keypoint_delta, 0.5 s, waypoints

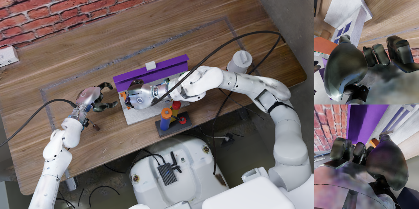R -79 1074 378, -19 94 29, 96 12 23, 37, tips 41 -137 241, 41 -187 242, 32 -140 150, 53 -143 142, 67 -149 120. L -192 1169 400, 67 71 23, -32 0 95, 58, tips -13 133 241, -12 204 239, 4 149 142, 22 153 132, 41 163 118. Camera 1357, 0 95 30, 100 0 0

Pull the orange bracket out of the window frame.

R442516476523506511512491519i500500500m500500500 L501499502498499504501499496t500501500i500500500m500500500r500500500
